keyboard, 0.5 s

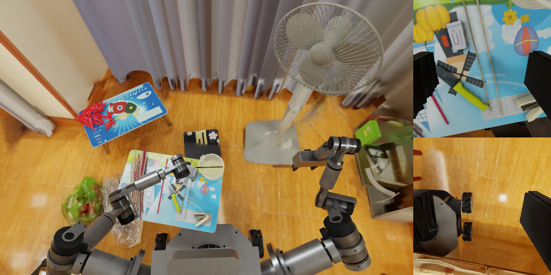R 411 1142 361, -3 100 3, 100 2 6, 72. L -130 1349 381, 5 100 2, 93 -3 -38, 72. Camera 1507, -2 91 41, 100 2 0

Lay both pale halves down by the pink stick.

L> a2 f108 s31 k2 q10 j2 x1
